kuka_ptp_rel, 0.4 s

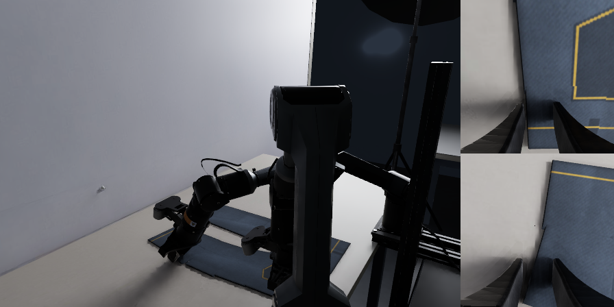R joints 53 157 -143 -25 64 60, 422 126 16, 49 2 -87, 3 -100 0, 27. L joints -55 101 -40 1 33 -61, 131 92 19, 0 -1 -100, 7 -100 1, 26. Camera -127 648 513, 56 -77 -30, -81 -59 0

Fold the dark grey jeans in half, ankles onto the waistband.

R: PTP_REL {A1 -0.26, A2 -1.72, A3 3.37, A4 -0.19, A5 -1.60, A6 0.12}
R: GRIP(0.0)
L: PTP_REL {A1 0.36, A2 -0.56, A3 0.85, A4 0.01, A5 -0.22, A6 0.25}
L: GRIP(0.0)
